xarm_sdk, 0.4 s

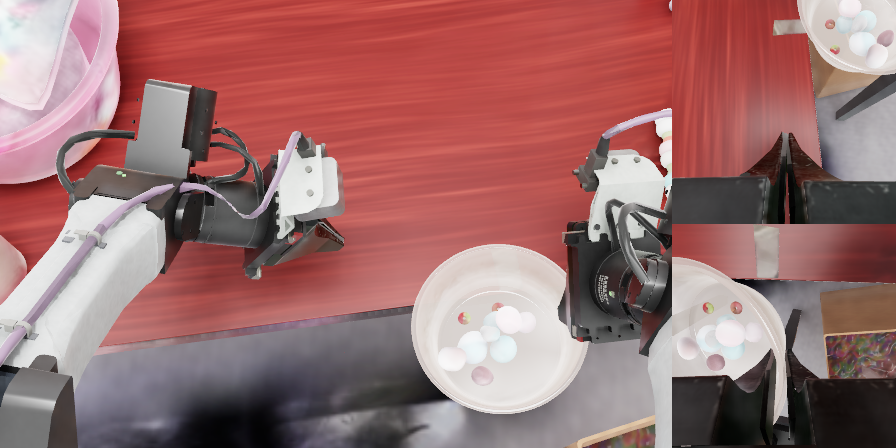R 206 -214 91, 42 21 -88, 15 -98 -17, 8. L 268 8 104, 6 -89 -45, -100 -7 1, 0. Camera -8 -8 860, 36 2 -93, 1 -100 -2
right.set_servo_cartesian([206.3, -214.0, 91.5, -169.4, -26.0, 3.9])
right.set_gripper_position(77)
left.set_servo_cartesian([268.2, 8.1, 103.9, 178.5, -63.5, -84.7])
left.set_gripper_position(0)

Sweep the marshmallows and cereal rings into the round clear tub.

right.set_servo_cartesian([259.3, -198.4, 89.2, -166.9, -23.5, 2.3])
right.set_gripper_position(0)
left.set_servo_cartesian([268.2, 8.1, 103.8, 178.4, -63.4, -84.6])
